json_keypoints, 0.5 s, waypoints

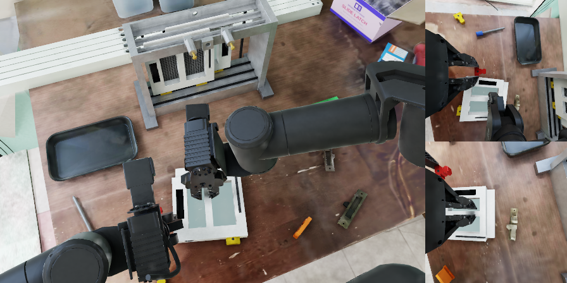R 394 -23 21, -1 0 -100, -26 -96 0, 16. L 350 98 69, 34 -4 -94, -12 -99 0, 29. Camera 155 50 783, 42 -15 -89, -34 -94 0
{"right": {"points": [395.2, -23.2, 141.3, 398.5, -5.7, 21.3, 389.1, -40.5, 21.3]}, "left": {"points": [308.6, 102.9, 181.8, 346.7, 73.2, 69.2, 352.4, 122.1, 69.0]}}

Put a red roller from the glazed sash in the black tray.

{"right": {"points": [395.3, -23.1, 141.2, 396.6, -13.5, 21.2, 391.3, -32.8, 21.3]}, "left": {"points": [503.3, 155.3, 179.5, 545.0, 153.1, 66.6, 541.2, 172.7, 66.5]}}
